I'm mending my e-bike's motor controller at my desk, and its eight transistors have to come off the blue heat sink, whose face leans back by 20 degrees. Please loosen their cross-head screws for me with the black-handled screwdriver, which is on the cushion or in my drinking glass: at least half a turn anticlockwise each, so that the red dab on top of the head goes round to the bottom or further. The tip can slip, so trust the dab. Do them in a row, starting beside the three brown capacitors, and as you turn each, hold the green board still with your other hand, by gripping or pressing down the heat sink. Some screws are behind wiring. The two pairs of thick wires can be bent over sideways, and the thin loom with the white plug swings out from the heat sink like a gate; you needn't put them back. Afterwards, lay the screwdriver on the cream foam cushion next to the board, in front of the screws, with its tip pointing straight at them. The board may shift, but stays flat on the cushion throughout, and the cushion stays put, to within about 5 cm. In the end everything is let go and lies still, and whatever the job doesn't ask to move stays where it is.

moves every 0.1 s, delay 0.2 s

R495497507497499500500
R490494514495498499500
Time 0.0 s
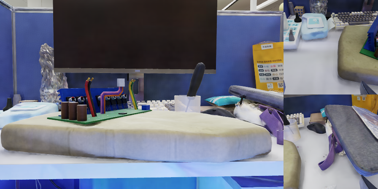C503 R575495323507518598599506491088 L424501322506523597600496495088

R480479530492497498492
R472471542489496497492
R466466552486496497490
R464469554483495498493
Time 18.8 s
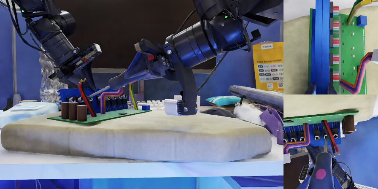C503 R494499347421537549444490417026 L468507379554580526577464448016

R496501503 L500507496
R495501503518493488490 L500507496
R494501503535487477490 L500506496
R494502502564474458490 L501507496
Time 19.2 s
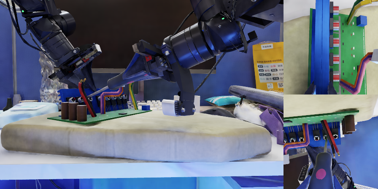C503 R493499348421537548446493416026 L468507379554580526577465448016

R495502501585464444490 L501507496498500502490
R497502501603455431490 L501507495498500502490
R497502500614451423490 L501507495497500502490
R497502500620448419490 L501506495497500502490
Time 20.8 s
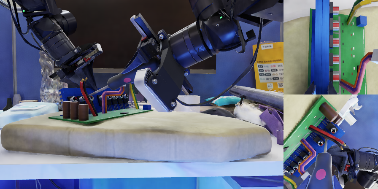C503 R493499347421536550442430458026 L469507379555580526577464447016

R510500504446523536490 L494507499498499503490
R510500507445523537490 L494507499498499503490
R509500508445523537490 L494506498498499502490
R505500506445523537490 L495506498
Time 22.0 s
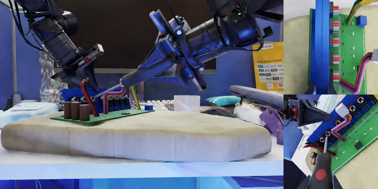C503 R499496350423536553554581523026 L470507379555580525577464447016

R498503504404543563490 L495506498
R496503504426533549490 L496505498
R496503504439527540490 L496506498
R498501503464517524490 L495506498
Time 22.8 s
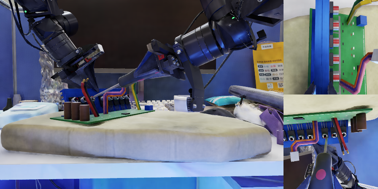C503 R498498351421537549444491417026 L470507379555580525577464447016

L495506499
L495506499
L496505498
L496505498
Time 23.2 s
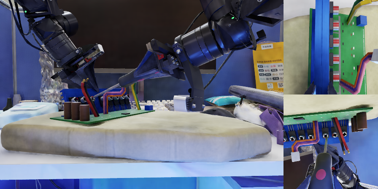C503 R498498351421537549444490418026 L470507379555580525577463447016

R501501500 L495506498
L495506499
L495505499
R501501501 L496505498
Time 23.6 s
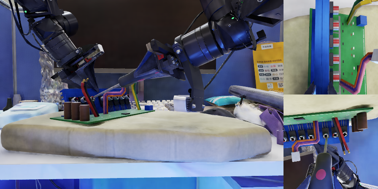C503 R498498351422537550443490418026 L470507379555580525577463447016

R502502500 L496506498
R500502501 L495506499
R498501501 L495505499
R497500502 L495505498
R497499502 L496506498
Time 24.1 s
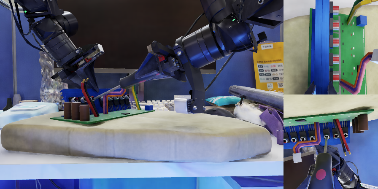C503 R499499351422538550443490418026 L470507379555580525576463447016

R496499503 L495506499
R495500504 L495505499
R493500504517493488490 L496505498
R492501502534486476490 L497506498
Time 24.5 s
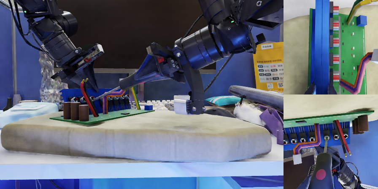C503 R498499352422538549443490418026 L470507379555580525576464447016

R493501501563473456490 L498506497
R494501500584464442490 L499506496
R495501500602455429490 L500506496
R496502499612450422490 L500506496
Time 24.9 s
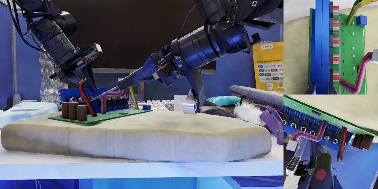C503 R497499353424538552470550419026 L469507380555580526577464447016

R496503499618447417490 L500506496
R496504498623445413490 L500505496
R497505498628443410490 L500505496
R498506499633442406490 L500505496
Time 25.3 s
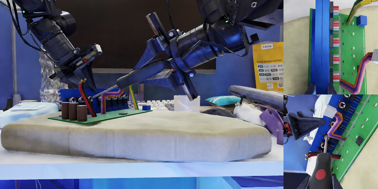C503 R496496353424534555558575533026 L468507380555580526577464447016

R498506500639440403490 L500505496
R499506501644439400490 L500505496
R500505501638442405490 L501505495
R500504502631445411490 L501505495
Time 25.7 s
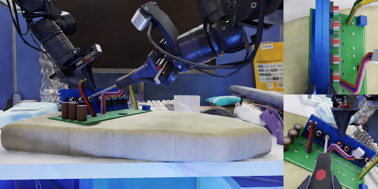C503 R495497351420532552522436573026 L468507380555580526577464447016

R505500500591462438490 L501505495
R509496497550479465490 L501506495
R513493493504498496490 L501505496
R514492490475510517490 L501505496
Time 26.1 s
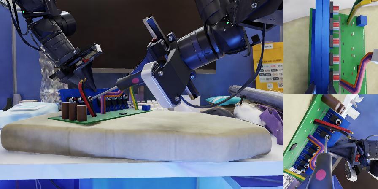C503 R497499351421536550443427462026 L468507380555580526577464447016

R512486495462515526490 L501506495
R510479501459517528490 L501506495
R510475511458517528490 L501506496
R510475517458516529490 L500506496
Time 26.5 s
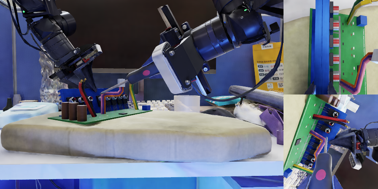C503 R502494350421535551453412488026 L468507380554580526577465447016

R513483521457516529490 L500506495
R514490524457517529490 L501505495
R515498524456517529490 L501505496
R515501522457516529490 L501505496
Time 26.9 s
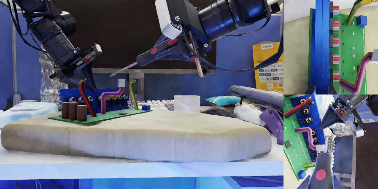C503 R507485358422532553490409540026 L468507380554580526577465447016

R514507515457516529490 L500506495
R512511509458516529490 L500506495
R506512501458516530490 L501506496
R501509496459516530490 L501506496
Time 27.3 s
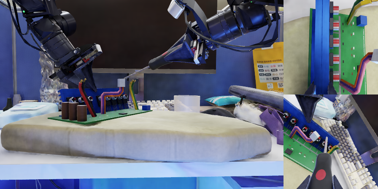C503 R513486367423533555531445577026 L468507380554580526577465447016

R496505489459516530490 L501506495
R493501485459517529490 L500505495
R496496479460518529490 L500505496
R502494477460518529490 L501506496
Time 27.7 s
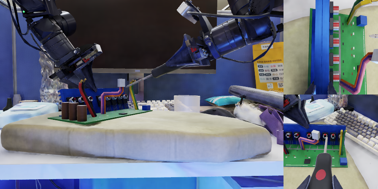C503 R514490365424534555559504580026 L468507380554580526577465447016

R503496475460518529490 L501506495
R499497471460517530490 L500506496
R493497472460517530490 L500506496
R488496474460516530490 L501506496
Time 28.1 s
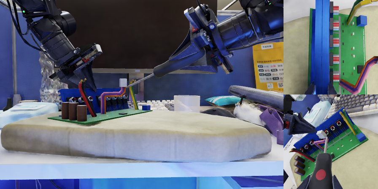C503 R516490357426536557565560547026 L468507380554580526577465447016

R490497482460518529490 L501505496
R492498486459518529490 L500506495
R496502497459518528490 L500506495
R499504507459518528490 L500506496
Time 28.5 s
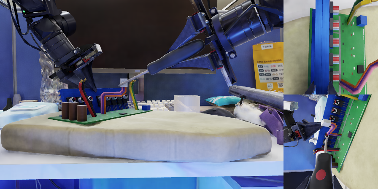C503 R512489348425537555541591495026 L468507380554580526577465447016

R500508516459519528490 L500506496
R498509520459519529490 L500505496
R492508519460518529490 L501506495
R488508516460517529490 L500506495
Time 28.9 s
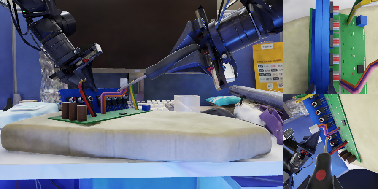C503 R512493351425539553502582443026 L468507380554580526577465447016

R485505512461517529490 L501505496
R485503510460518529490 L501506496
R488500508460518529490 L501506495
R492499507460519529490 L500505496
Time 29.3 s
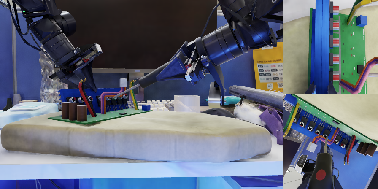C503 R508498356424540551463538415026 L468507380554580526577465447016

R495498504475512519490 L501506496
R497497503490505508490 L500506495
R498496502498501502490 L500506495
R499496502 L501505496
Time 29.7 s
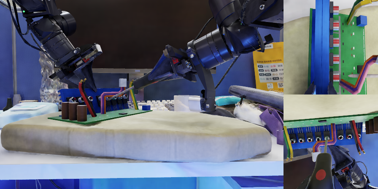C503 R505499358423539550443491418026 L468507380554580526577465447016

R499496501 L501506496
R499496501 L501506495
R499497501 L500506496
R499497501 L500505496
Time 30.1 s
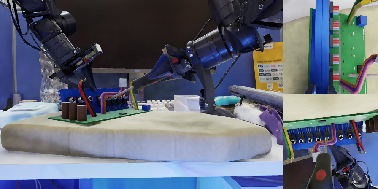C503 R505499358423540550442489419026 L468507380554580526577465447016

R499497501 L500505496
R499497501 L500506496
R499497501 L500506495
R499498501 L500506496
R500498501 L501506496
R500498500 L500506496
R499498500 L500506496
L501506496
L501506496
L500506496
R506496496 L500506495
R513495491 L500506496
R519493487 L501506496
R521496485 L500506495
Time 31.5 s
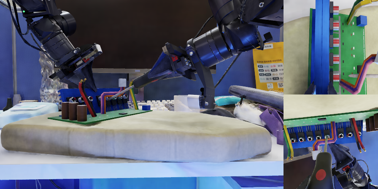C503 R506497357422538550442490419026 L468507380554580526577465447016

R526499494499495498490 L500506496
R532505502498490496490 L500506496
R531504514499486495490 L500506496
R527502522500484495490 L501506496
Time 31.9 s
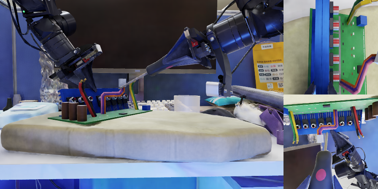C503 R514491357420534550445493417026 L468507380554580526577465447016

R514505525500484495490 L500506495
R503508526499485496490 L500506496
R488511519497487497490 L501506496
R479512512496490498490 L501505496
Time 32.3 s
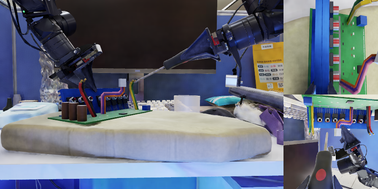C503 R523487370415535539459502409026 L468507380554580526577465447016

R477512497495494499490 L500506496
R481511486495497500490 L500506495
R493510478494501500490 L500506496
R501508474494503499490 L501506496
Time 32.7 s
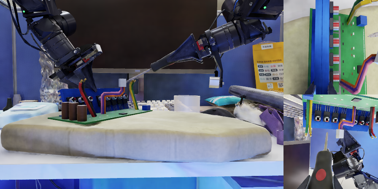C503 R515488375411536530470504405026 L468507380554580526577465447016

R503507468493507500490 L501506496
R500508461492510501490 L500506495
R494507459490513502490 L500505496
R491507462490515503490 L501506496
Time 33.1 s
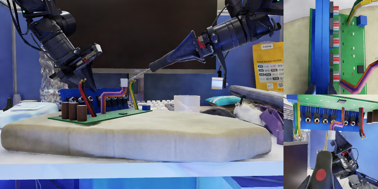C503 R515488365413536534464503407026 L468507380554580526577465447016

R489508469490515503490 L500506496
R490509474490515503490 L500505496
R495509485492510501490 L500506496
R501510494494505499490 L500506496
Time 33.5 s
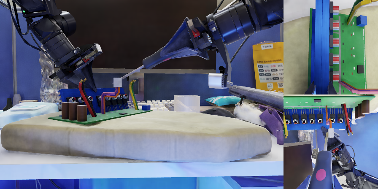C503 R510487352418535546450495414026 L468507380554580526577465447016

R504512498495502498490 L500506496
R504513497496501498490 L500506496
R504512497496501498490 L501505496
R504512497495501498490 L501506495
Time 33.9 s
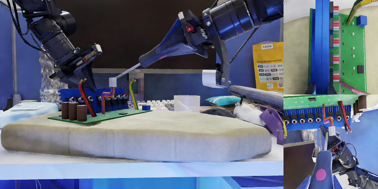C503 R508487349420535549445492417026 L468507380554580526577465447016

R503510498496501498490 L500506496
R502507499497501499490 L500506496
R501504499 L500506496
R500503499 L501506496
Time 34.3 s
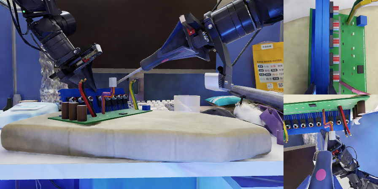C503 R509489349421537549445491417026 L468507380554580526577465447016

R500502500 L500506496
L500506495
L500505496
L500505496
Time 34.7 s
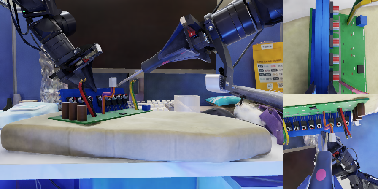C503 R509490349421538549444490418026 L468507380554580526577465447016

L500506496
R501503503503501503490 L500506496
R503506505507503507490 L501506495
R502508513506503506490 L500506496
R499504520504502504490 L500506496
R494504520503500502490 L501506496
R489505516 L501506496
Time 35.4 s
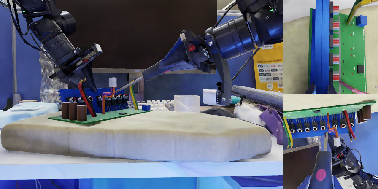C503 R510494351421532552442490419026 L468507380554580526577465447016

R486504512 L500506496
R486501510 L500505496
R490499508 L500506496
R494499506 L500506496
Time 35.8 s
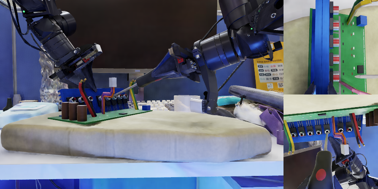C503 R506498357421531552443490419026 L468507380554580526577465447016

R496498504 L500506496
R496498504 L500506496
R497497503 L500506496
R498497502 L501506495
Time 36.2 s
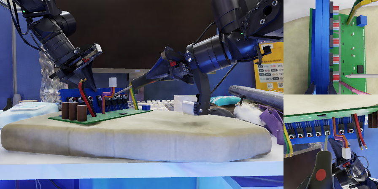C503 R504499359421531552443490419026 L468507380554580526577465447016

R499496501 L500506496
R499496501 L500506496
R499496501 L500506496
R499497501 L500506496
R499497501 L501506495
R500498501 L500505496
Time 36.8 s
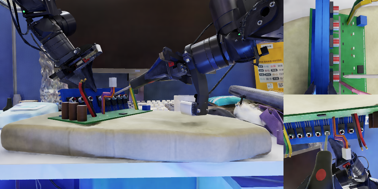C503 R503499359421531552443490419026 L468507380554580526577465447016

L500506496
L500506496
L500506496
R499500501 L500506496
R498500502 L500506496
R497501502 L501506496
R497502501 L500505496
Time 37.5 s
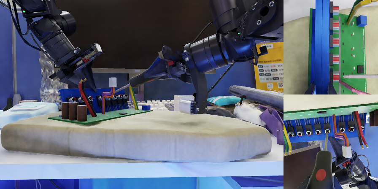C503 R503498360421530553443491419026 L468507380554580526577465447016

R497501501 L500506495
R498501502 L501506496
R498501502 L500506496
R497502502 L500506496
